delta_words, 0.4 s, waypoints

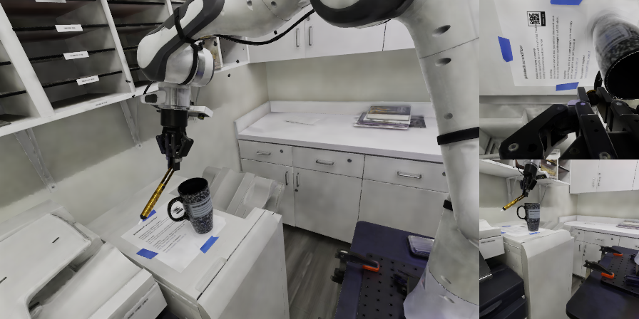R -233 305 611, -18 94 -29, 84 -1 -54, 17. Camera 510, -6 45 89, 99 13 0

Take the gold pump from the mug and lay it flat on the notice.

R left 9 down 129 away 40 tipnear 21 ccw 9 tipleft 11 close 17
